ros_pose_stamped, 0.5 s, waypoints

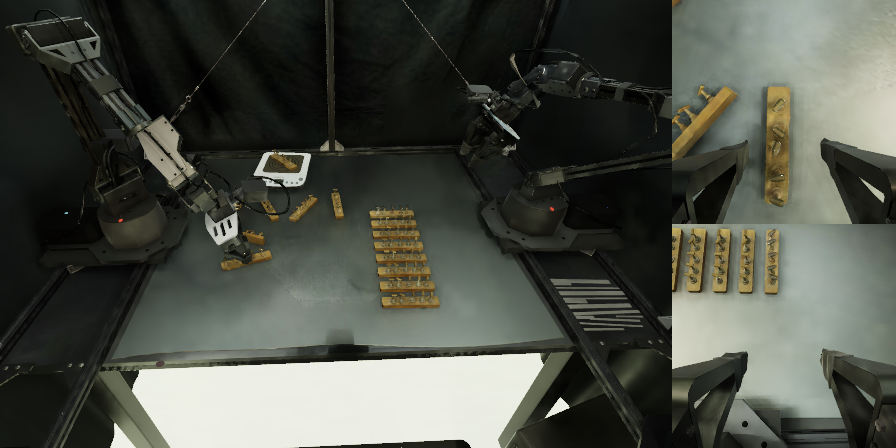R 95 -322 161, 1 57 -82, 100 -1 1, 54. L -86 205 42, 12 -37 -92, -94 -35 1, 54. Camera -696 24 588, 79 -3 -62, -4 -100 -1
right_pose: {position: {x: 0.0954, y: -0.3223, z: 0.1612}, orientation: {x: -0.676, y: -0.672, z: -0.217, w: 0.209}}
right_gripper: {position: 0.0544}
left_pose: {position: {x: -0.0864, y: 0.2054, z: 0.0419}, orientation: {x: 0.807, y: -0.557, z: 0.158, w: 0.118}}
left_gripper: {position: 0.0544}

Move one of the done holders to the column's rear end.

right_pose: {position: {x: 0.0955, y: -0.3223, z: 0.1615}, orientation: {x: -0.676, y: -0.672, z: -0.217, w: 0.209}}
left_pose: {position: {x: -0.0813, y: 0.2108, z: 0.0025}, orientation: {x: 0.810, y: -0.554, z: 0.157, w: 0.106}}
